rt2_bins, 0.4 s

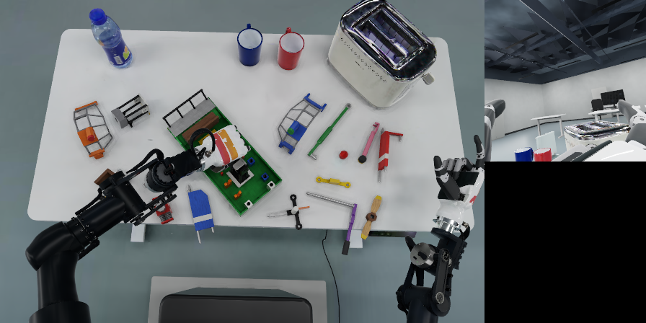R 463 -467 256, 78 35 52, 48 -86 -15, 105, tips -6 68 201, -8 195 210, -16 119 145, -37 123 145, -55 128 144. L 471 24 94, 7 -7 -100, 62 -78 10, 21, tips -16 123 184, -11 173 184, 1 134 131, 21 141 129, 39 150 128. Camera 182 -12 1023, 29 1 -96, 4 -100 0

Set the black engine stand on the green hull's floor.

0 128 128 128 128 128 128 2 128 128 128 128 128 128 128 128 128 128 128 128 128 128 128 128 128 128 128 127 128 150 128 124 129 128 132 130 128 128 128 128 128 128 128 128 128
